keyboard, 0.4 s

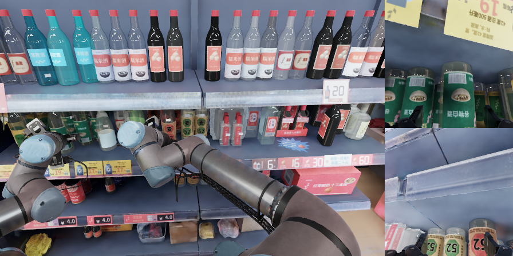R -76 464 729, 31 59 75, -95 11 31, 79. L -542 443 748, -36 38 85, -92 1 -39, 83. Camera 538, 0 46 89, 100 0 0

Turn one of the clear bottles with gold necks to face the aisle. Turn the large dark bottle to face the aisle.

R> d96 f12 s41 k15 q6 l4 x1 L> d21 r3 s5 i1 e15 l1
